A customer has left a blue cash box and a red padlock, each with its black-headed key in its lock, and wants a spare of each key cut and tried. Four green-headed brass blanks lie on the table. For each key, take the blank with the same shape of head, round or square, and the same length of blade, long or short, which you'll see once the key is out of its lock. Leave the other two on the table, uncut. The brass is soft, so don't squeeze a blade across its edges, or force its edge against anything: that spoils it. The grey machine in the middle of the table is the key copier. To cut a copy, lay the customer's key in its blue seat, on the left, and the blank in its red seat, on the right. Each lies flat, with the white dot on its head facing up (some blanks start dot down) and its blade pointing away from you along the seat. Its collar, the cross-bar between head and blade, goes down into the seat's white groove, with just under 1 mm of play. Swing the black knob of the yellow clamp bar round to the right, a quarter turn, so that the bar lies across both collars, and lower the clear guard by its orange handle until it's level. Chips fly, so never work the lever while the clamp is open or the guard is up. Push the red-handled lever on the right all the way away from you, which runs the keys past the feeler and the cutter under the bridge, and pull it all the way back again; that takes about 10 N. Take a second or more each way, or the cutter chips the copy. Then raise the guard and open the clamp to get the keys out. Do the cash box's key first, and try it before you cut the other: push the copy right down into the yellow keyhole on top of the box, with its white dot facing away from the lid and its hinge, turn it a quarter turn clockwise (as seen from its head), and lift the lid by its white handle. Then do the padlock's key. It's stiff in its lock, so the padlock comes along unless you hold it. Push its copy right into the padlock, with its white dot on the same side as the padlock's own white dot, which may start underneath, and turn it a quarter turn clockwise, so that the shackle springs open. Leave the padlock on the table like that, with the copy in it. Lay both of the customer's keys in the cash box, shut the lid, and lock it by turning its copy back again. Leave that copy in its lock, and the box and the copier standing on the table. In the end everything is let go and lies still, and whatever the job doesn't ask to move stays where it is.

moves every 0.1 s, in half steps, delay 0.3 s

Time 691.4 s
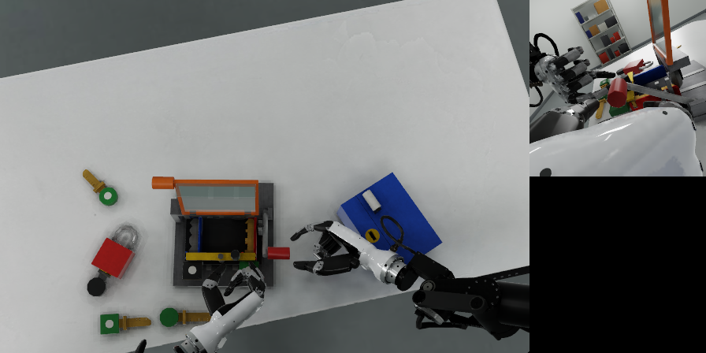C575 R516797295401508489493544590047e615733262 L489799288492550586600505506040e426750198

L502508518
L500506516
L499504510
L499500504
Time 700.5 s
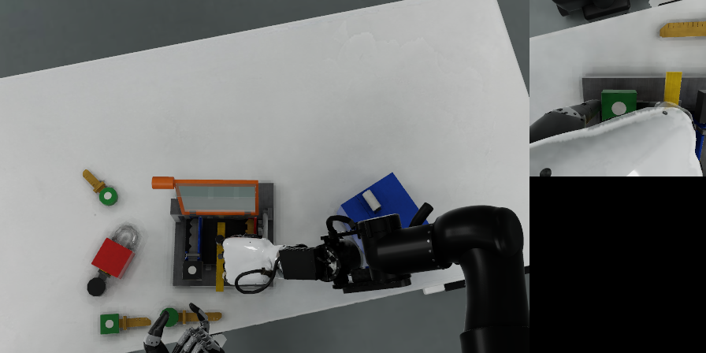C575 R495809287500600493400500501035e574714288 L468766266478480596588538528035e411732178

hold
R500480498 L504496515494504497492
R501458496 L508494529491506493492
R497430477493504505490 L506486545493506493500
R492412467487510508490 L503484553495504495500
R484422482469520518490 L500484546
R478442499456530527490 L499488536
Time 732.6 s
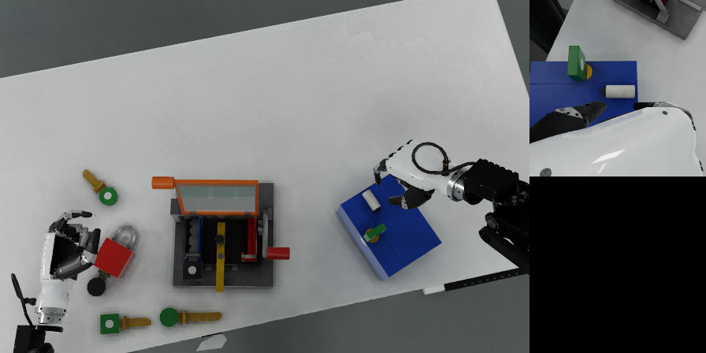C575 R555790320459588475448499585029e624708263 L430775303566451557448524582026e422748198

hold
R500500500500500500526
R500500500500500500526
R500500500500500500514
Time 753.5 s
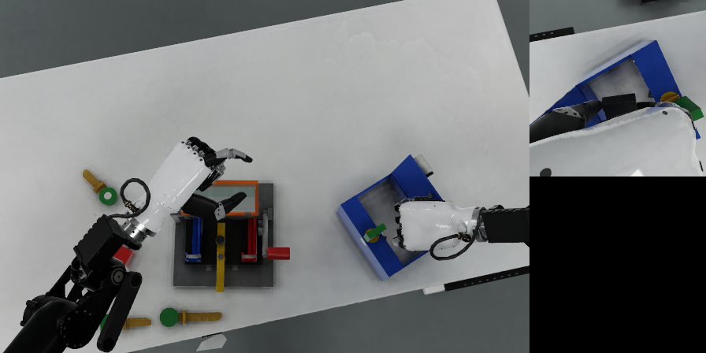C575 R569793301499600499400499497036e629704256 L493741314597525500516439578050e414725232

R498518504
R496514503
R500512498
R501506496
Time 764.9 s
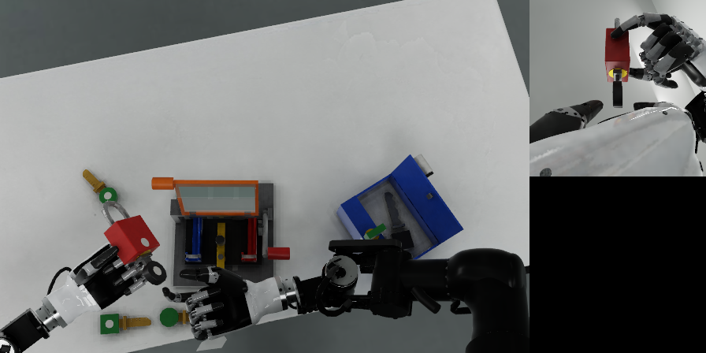C575 R469750277428439533431554452032e583739277 L451744291549429550543570557060e401703221

R483486506
R488490502
R494494501
R498496502
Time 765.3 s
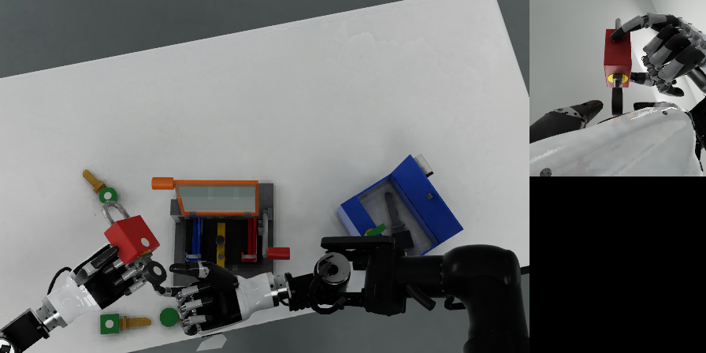C575 R465747279428439534431555454032e581738278 L451744291549429550544570557060e401703221

hold
hold
R500500500500500498471
R500500500500500498471
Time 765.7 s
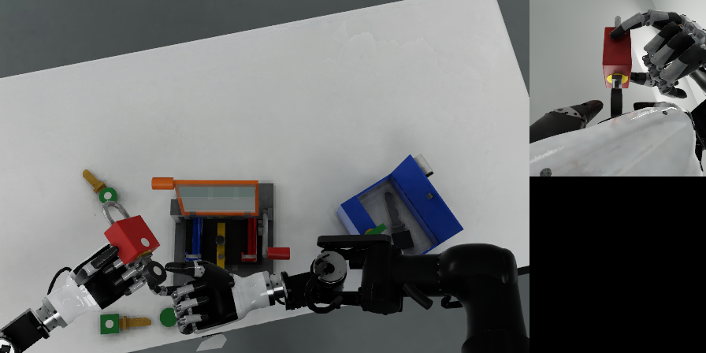C575 R464746279429439534431555454032e580737278 L451744291549429550544570557060e401703221

R500500500500500500494
R500500500500500500494
R500500500500500500494
hold
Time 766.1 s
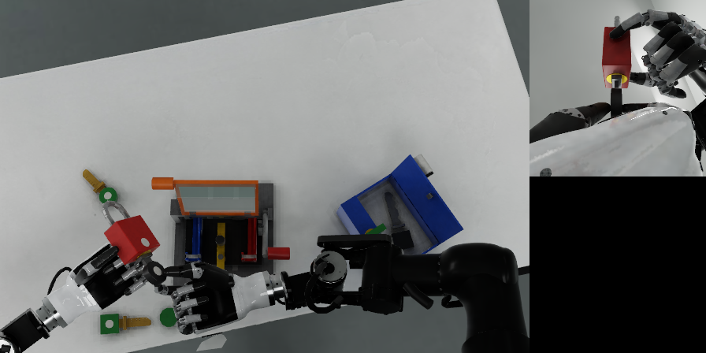C575 R464746279428439534431556454011e580737278 L451744291549429550544570557060e401703221

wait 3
R507500493
R512500483
R520502472
R522502467
R525502463
R527502461
R527504463
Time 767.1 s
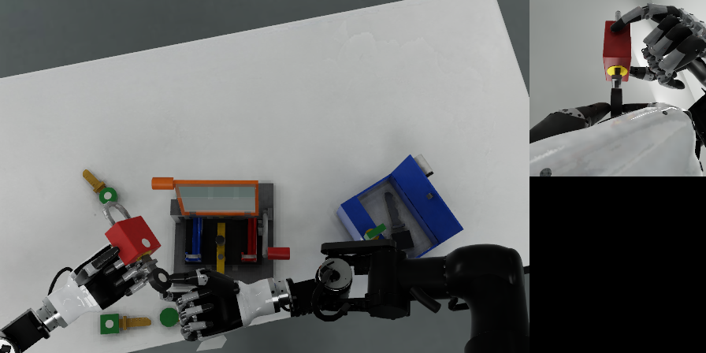C575 R466746276428439534431556454011e583737278 L451744291549429550544570557060e401703221

R527504465
R525502465
R525502465
R517502478
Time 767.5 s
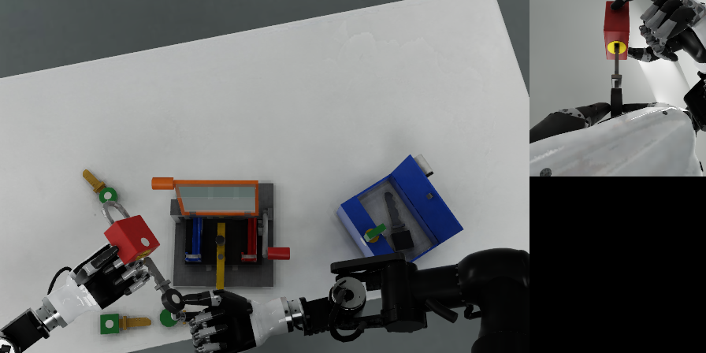C575 R471746268428439534431556454011e587738276 L451744291549429550544570557060e401703221

R507502493
hold
hold
hold
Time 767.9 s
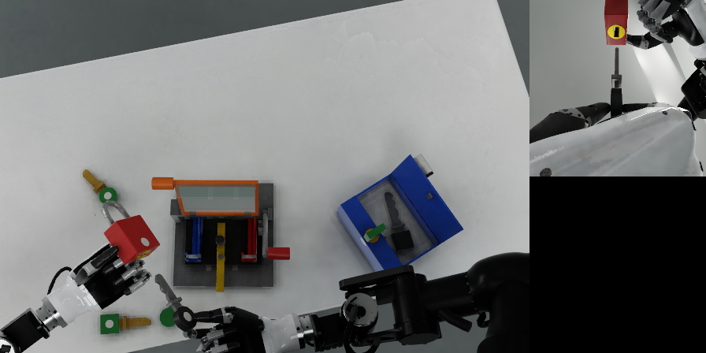C575 R475746263428439534431556454011e591738275 L451744291549429550544570557060e401702221

R513494508 L496514499498504514490
R526490519499502504494 L492528501499506526490
R544482536501502506494 L481540506499510542490
R555478543501502506494 L477552507497514554490e495482491
R555478545501504506494 L475554509498516564490e495476489
R551478541501504506494 L471558506497516566490
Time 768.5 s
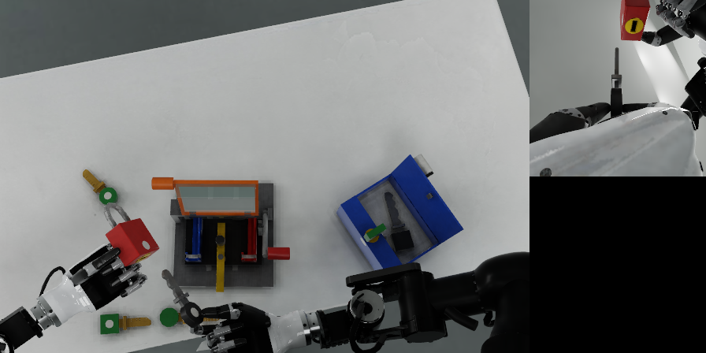C575 R479745265429438534430554454011e594737275 L450749291561437549536576554060e401701221

R540482531 L475550509497518566490
R529486526502502502494 L480546512499518566490
R514492514 L485542510499518566490
R505498507 L487540510497520566490
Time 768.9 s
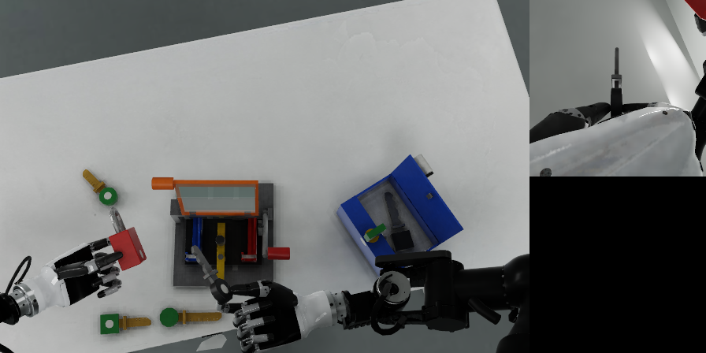C575 R489740273433435535427551455011e602732274 L445763291588475541503588548060e400696221

L488540513497520566490
L493542511497522566490
L495546509497522566490
L497548510498522564490
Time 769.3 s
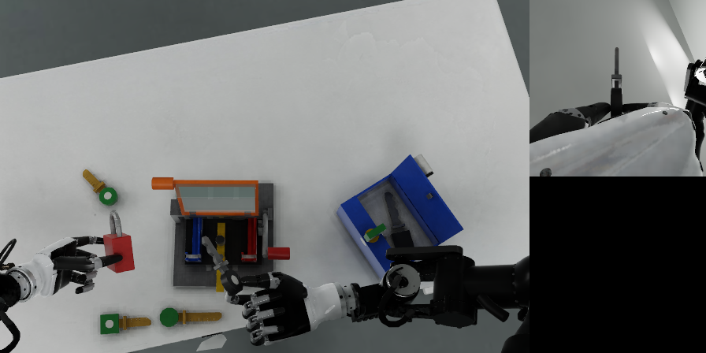C575 R492739275434434535426551456011e604730274 L439775292593523529465581547060e403689225

L499552508496522564490
L499556508495522566490
L499562508495524566490
L499570506493524568490e622530601
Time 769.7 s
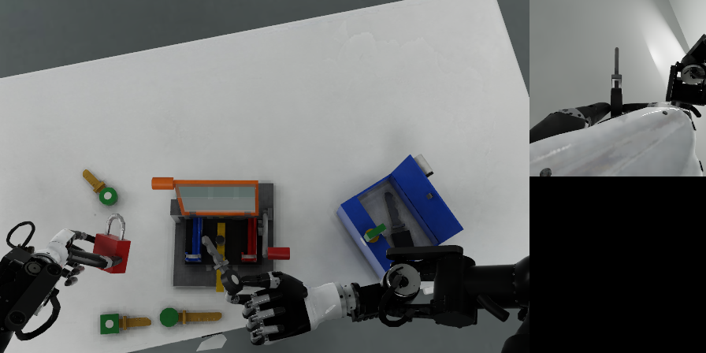C575 R492739275434434535426551456011e604730274 L433787293569571515433554552060e412686237

L503580506495520552490e620552584
L520584515498518534490
L514574502498510516490
L513560494498504504490
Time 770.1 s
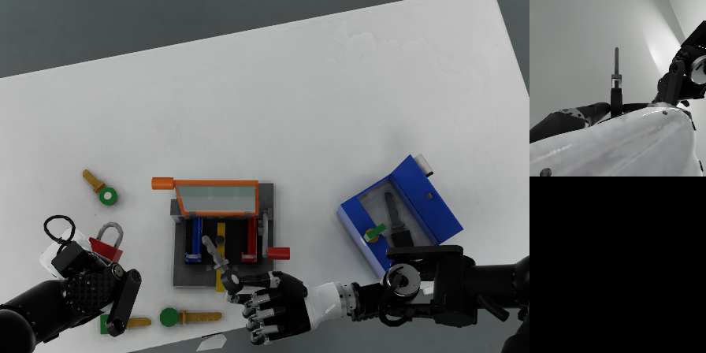C575 R492739275434434535426551456011e604730274 L428799294535594506423525558060e426691251

Re495494507 L504530497e523522507
Re495494507 L504512497e519504507
L509500505
L503498504
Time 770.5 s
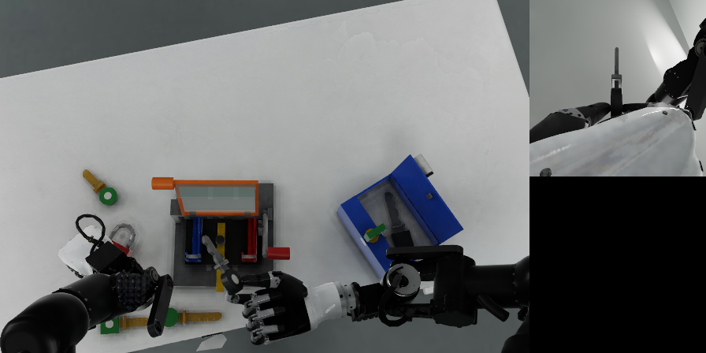C575 R492739275434434535426550456011e604730274 L430811294525597504423517562060e437702257

hold
hold
hold
hold
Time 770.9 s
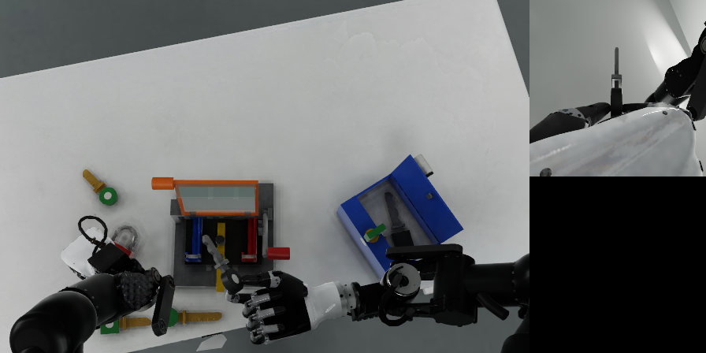C575 R492739275434434535426551456011e604729275 L431812295525597504424517563060e439702258

hold
L502502500
L502506500
L500508500
L500508498e517502506
L500506498e521500507
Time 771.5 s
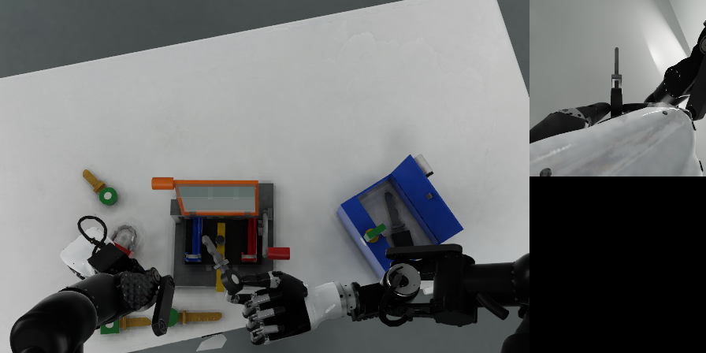C575 R492739275434434535426551456011e604729275 L430812295525597504424517563060e439702258

L507504507
L503504504
L500508500
L500508498
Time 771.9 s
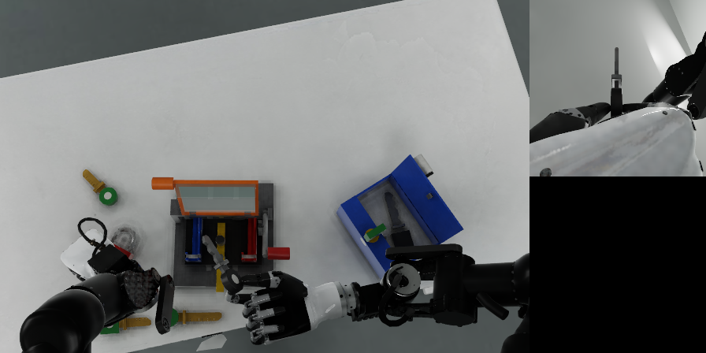C575 R492739275434434535426551456011e604729275 L430813294525597504424517562060e441703258

L500506498
L500500500
hold
hold
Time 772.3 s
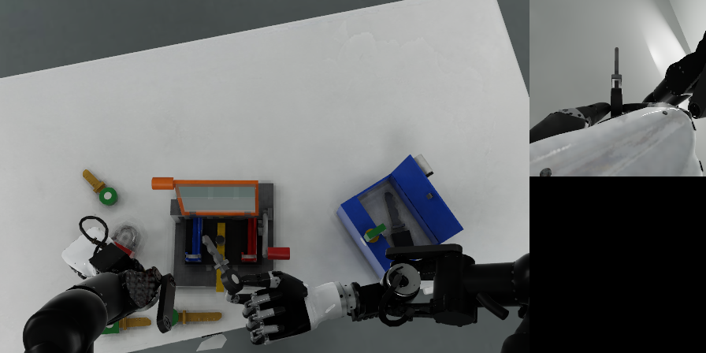C575 R492739275434434535426551456011e604729275 L430814295525597504424517563060e442703259

hold
hold
L500500500500500500527
L500500500500500500527
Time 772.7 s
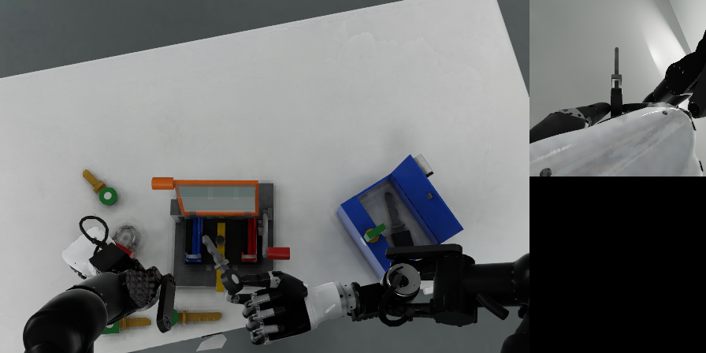C575 R492739275434434535426551456011e604729275 L430814295525597504424517563060e442703259

L500500500500500500522
L500500500500500500505
hold
hold
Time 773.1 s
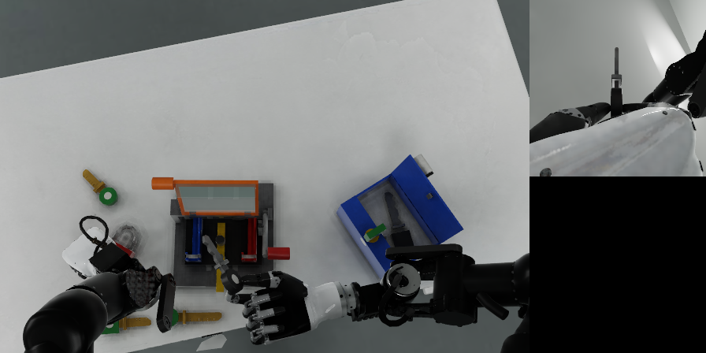C575 R492739275434434535426551456011e603729275 L430814295525597504424517563076e442703259

hold
R488516498501498492494 L494480499
R478530497502496484494 L490460499
R462550495504492472494 L505432493497522496500
R450566494505490464494 L524414485491544491500
R441576492508488457494 L539410483490558487500
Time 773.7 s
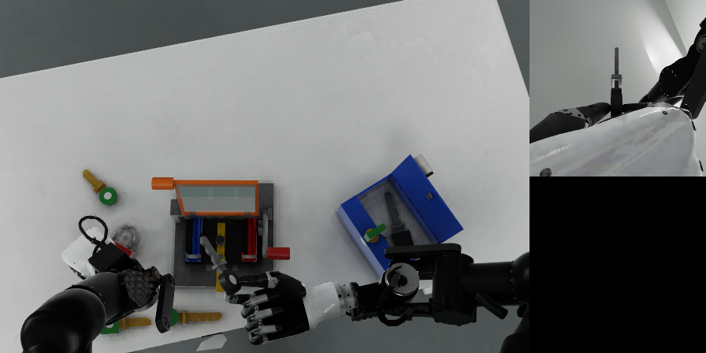C575 R491741275431436535428554455011e602728276 L430812295525597503424517563076e441700258

R435580491506486454494 L544414486490562487500e499400478
R431580491506486454494 L549418482488564486500e504408472
R431582489508486453494 L552420485488564484500
R441568488507488461494 L548422484488564484500
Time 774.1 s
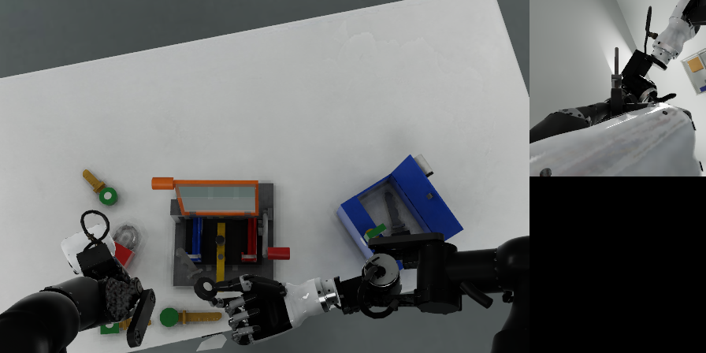C575 R480756274413458528450572453011e595726280 L436797291530594486451528583076e438683256

R449554489506490469494 L546422484488564484500
R463542491503492476494 L548420484488562486500
R471528494502494484494 L548420484490562487500
R484514496501496492494 L545440482492556487500
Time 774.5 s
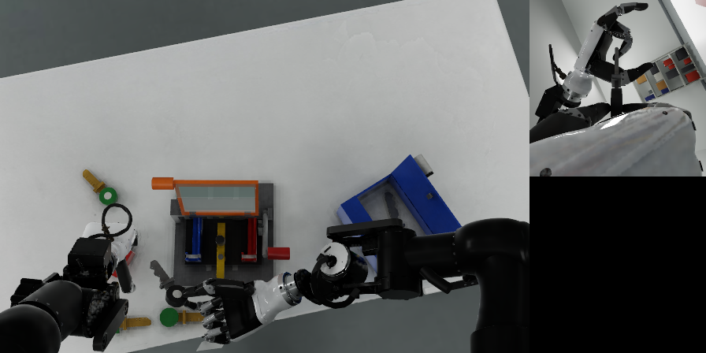C575 R468773273403487519479586453011e581723285 L447782286527588462498540592077e439668250

R495504495 L540460475491546489500
L526496473495524495500
L511522477500506498500
L505522480e490510503
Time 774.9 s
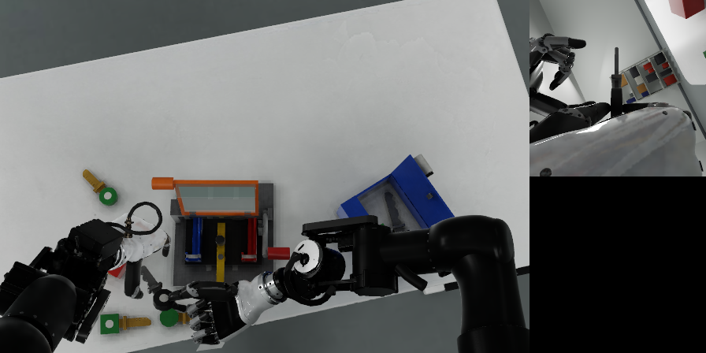C575 R463778272401496516489588454011e574722286 L456769281515582445540546579077e440660245

L502508488
L501502496
hold
hold
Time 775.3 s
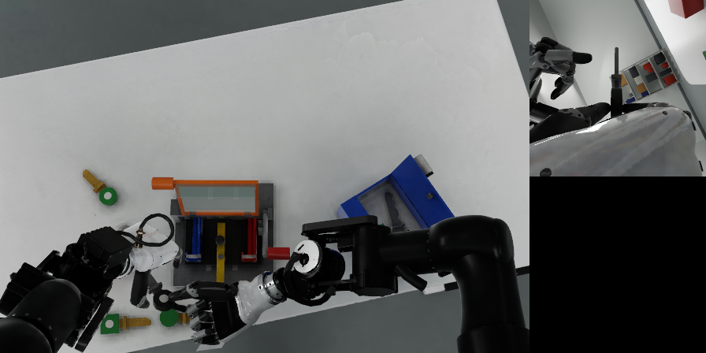C575 R464778272401496516489588454011e573722286 L459771278513581443546546576077e440660246

hold
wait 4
L503508494500500502477
L504518486500500502477
L505524480498500500491
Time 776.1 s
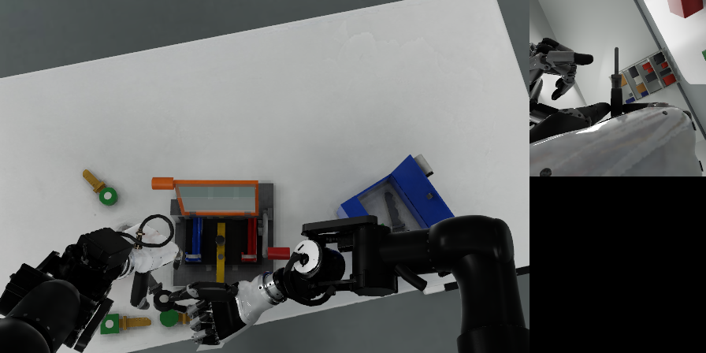C575 R464778272401496516489588454011e573722286 L459771277513581443546546576077e439660246

L505524478
L504520482
L504516486
L501508492
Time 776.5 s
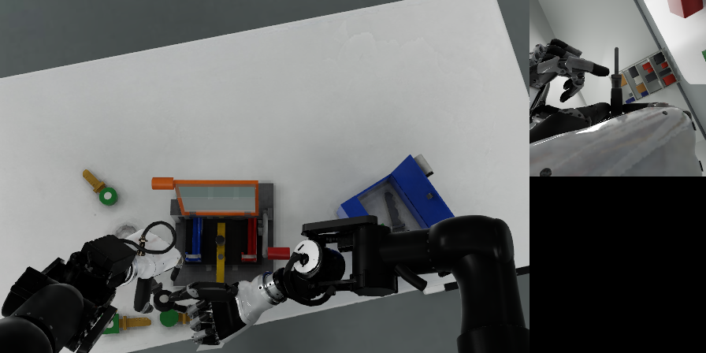C575 R464778272401496516489588454011e573722286 L460774275513581443546546576059e439661247

L501502496
hold
hold
hold
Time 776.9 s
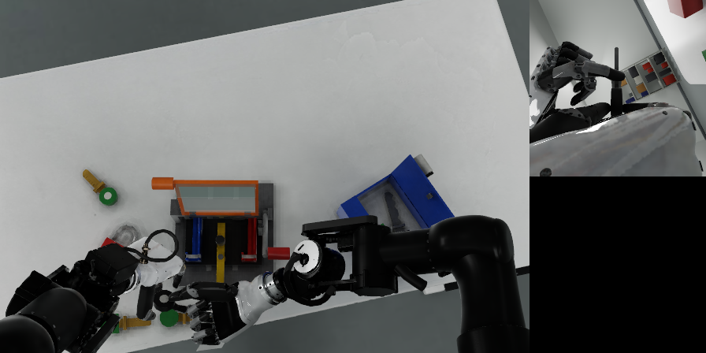C575 R464778272401496516489588454011e573722286 L460777273513581443546547576059e439663247

L500500500500500502460
L500500500500500502460
L500500500500500500470
L500500500500500500473
L500500500500500500473
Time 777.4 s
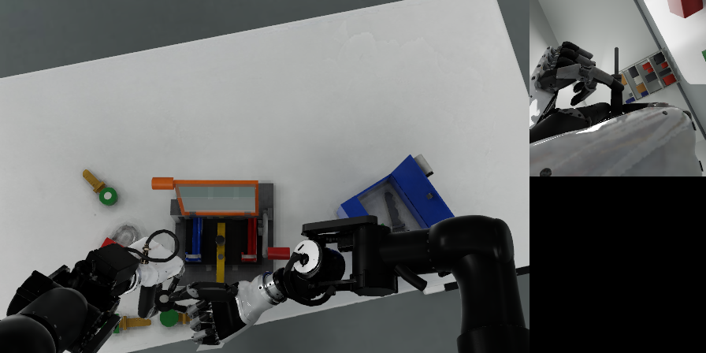C575 R464778272401496515489588453011e573722286 L460777273512581443546547576034e439663248

L500500500500500500473
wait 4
R500500500500500500522
R500500500500500500522
R500500500500500500513
R500500500500500500505
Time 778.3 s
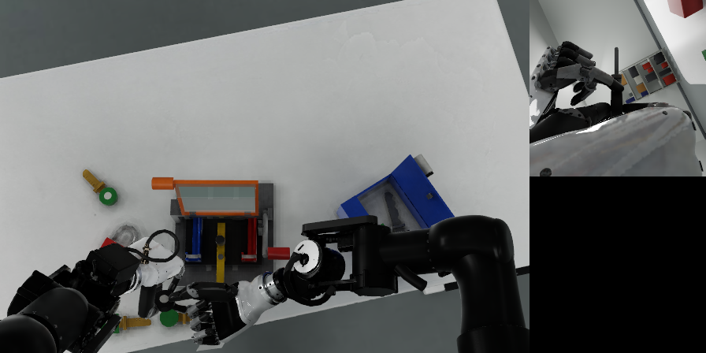C575 R464778272401496515489588453011e573722286 L460777273512581443546547576033e440663248

hold
hold
hold
R521500497
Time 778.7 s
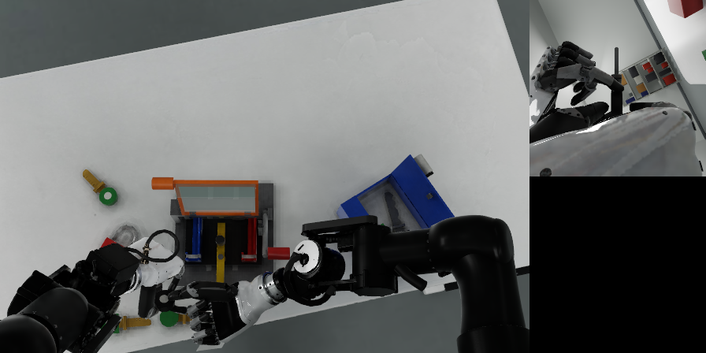C575 R464778272401496515489588453023e574722286 L460777273512581443546547576033e440663248

R541500493
R571490499498502500500
R592478506496504501500
R595472514494506501500 L502518502499512496490
R587470515494508501500 L505538505499526492490
R565474514496506501500 L515560510504540484490
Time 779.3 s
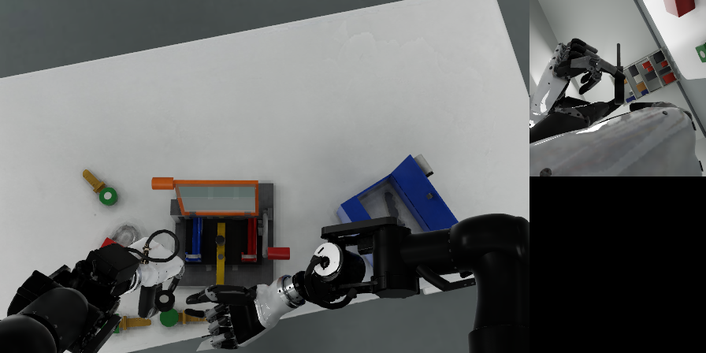C575 R474776270401496515489587452023e582720286 L460777273512581443546547576033e439664248

R547482512 L524574513507552475490
R523490507 L532564520521550466490
R508496503 L537550527531542460490
L528534532543532463490
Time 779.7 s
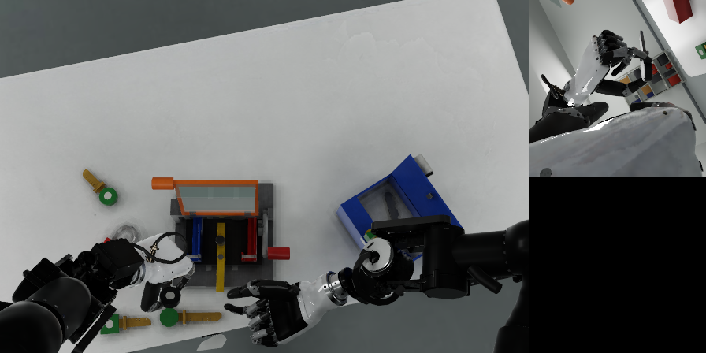C575 R489771272402496519487585449023e597714283 L463784275506582443567540563033e438672252

L516526534553522469490e442570482
L498540528536510489490e456560484
L471560522517496510490
L483556520507498511490
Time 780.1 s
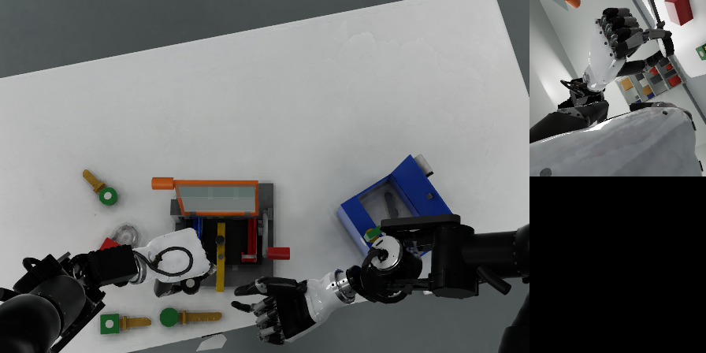C575 R491771273402496519486585450023e599713283 L470792282513593466590504543033e433687255

L502546516
L503528508e485538490
L502512500e481518489
L488506498
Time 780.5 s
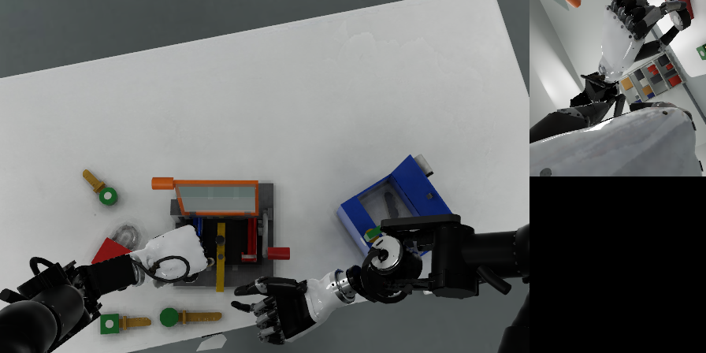C575 R491770273402496519486585450023e599712283 L468802287511597478591500542033e429697254

L494502501
hold
hold
hold
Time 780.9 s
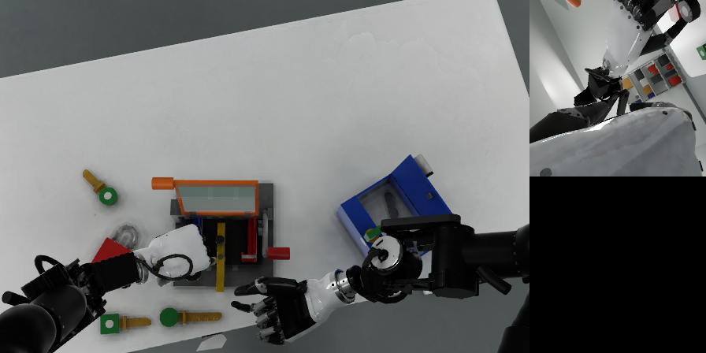C575 R491770273402496519486585450023e599712283 L468804288511597477591500542033e428701253

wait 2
L500502502498498500490
L502504502
L504504502498498500490
L504504501e478516485
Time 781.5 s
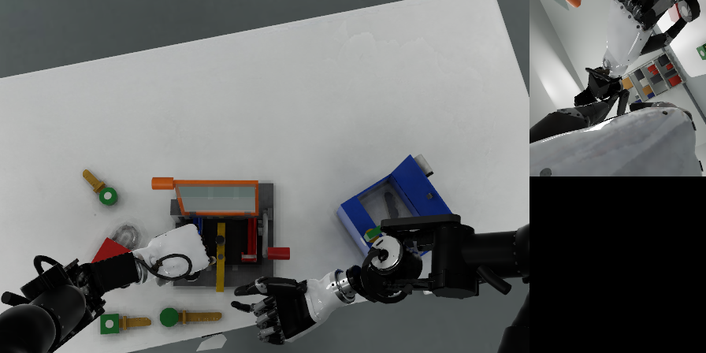C575 R491770273402496519486585450023e599712283 L468804288511597477591500542033e428701253

L504506501e472520480
L487512494
L495510495
L500506500
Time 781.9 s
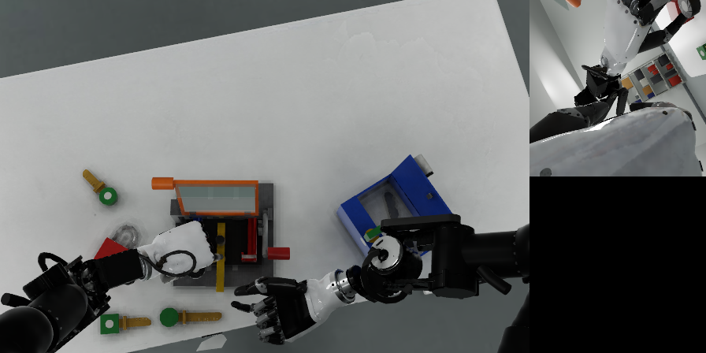C575 R491770273402496519486585450023e599712283 L470804289511597477590500543033e426702252

L502504500e487514488
L504506499e484516486
L493512495
L496508498
